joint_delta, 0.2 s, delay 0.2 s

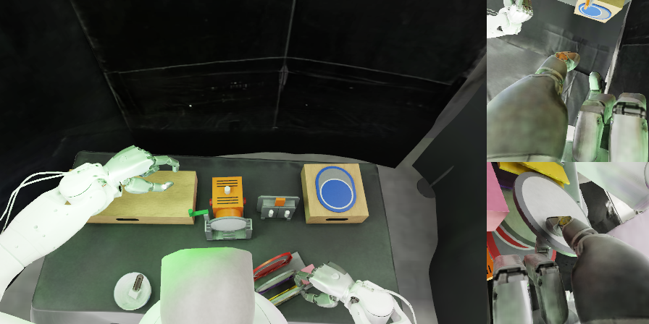R joints -64 -60 125 125 -119 -3 34, 217 -225 138, -4 53 -85, -92 -36 -18, 3, tips -41 -88 192, -41 -98 191, -26 -78 97, -6 -80 91, 13 -87 80. L joints 124 -73 -34 107 -67 -7 21, 450 142 382, 9 -72 -69, 88 -27 39, 26, tips -45 79 194, -44 112 194, -25 78 97, -4 81 92, 15 85 82. Camera 48 -43 1220, 48 0 -88, 4 -100 2

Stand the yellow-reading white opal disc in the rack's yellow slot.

R464466506491515461482497t500500500i500500500 L500500500500500500500502t500500500i500500500m500500500
